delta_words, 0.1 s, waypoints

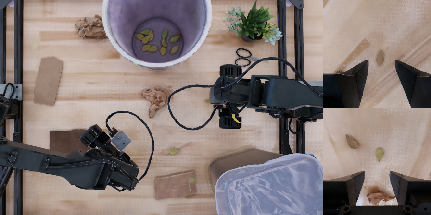R 177 789 42, -34 94 0, -1 0 -100, 43. L -137 808 -111, 9 99 10, 70 1 -71, 43. Camera 856, 1 100 2, 100 -1 0

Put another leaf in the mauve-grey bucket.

R away 1 tipleft 1 open 1 L right 0 tipaway 0 open 1
